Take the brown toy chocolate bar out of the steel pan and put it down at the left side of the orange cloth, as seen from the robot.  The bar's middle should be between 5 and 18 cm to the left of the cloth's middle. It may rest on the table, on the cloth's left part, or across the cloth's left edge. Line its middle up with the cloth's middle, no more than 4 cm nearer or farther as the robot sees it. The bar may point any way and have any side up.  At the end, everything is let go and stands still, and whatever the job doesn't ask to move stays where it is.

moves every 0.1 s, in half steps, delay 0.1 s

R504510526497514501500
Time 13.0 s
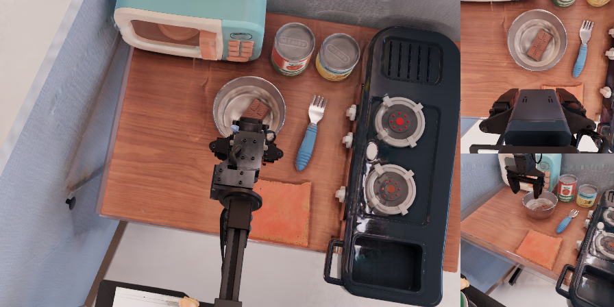C580 R508718290500599513401498514051

R513522554493532502500
R515534567491534501500
R514542563487528500500
R513540554489524501500
R511526531494514500500
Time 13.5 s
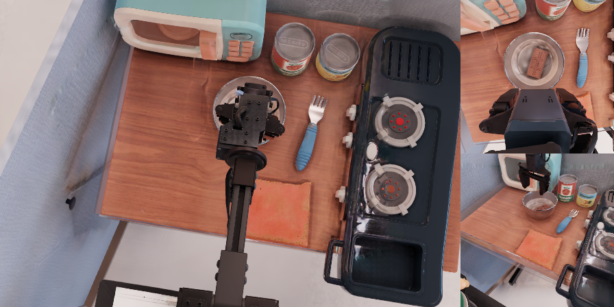C580 R510723303500600509407497535051

R509528519494514500500
R509532519492518500500
R509534519492518500500
R507532513494516500500
R507524511494512500500
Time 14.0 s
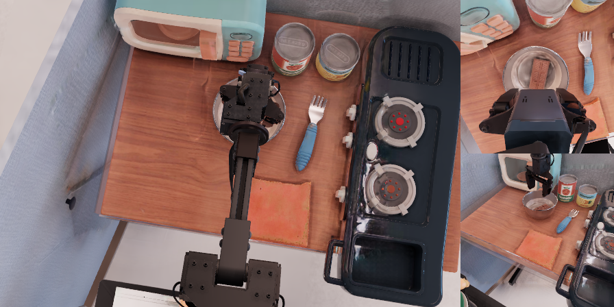C580 R511728307499600505411497546051

R506522506494514498500
R506524502494516500500
R506524500494516500500
R507524498494518500500
R506522500494516498500
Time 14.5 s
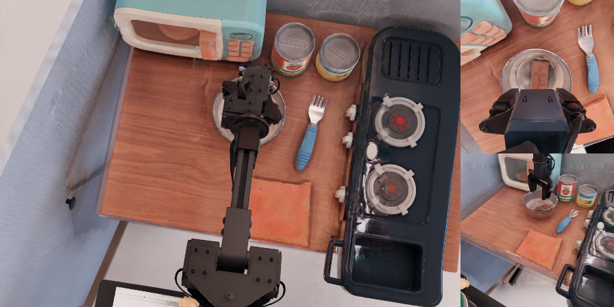C580 R511731308499600502417498556051

R504516499496508499500
R504510501
R506508500
R506510500
R506508502
R504508499
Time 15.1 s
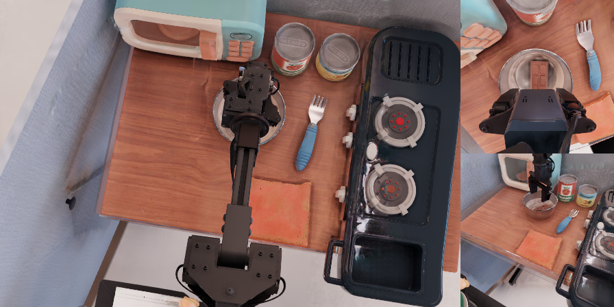C580 R510733308499600501419498558051

R504506499
hold
hold
hold
hold
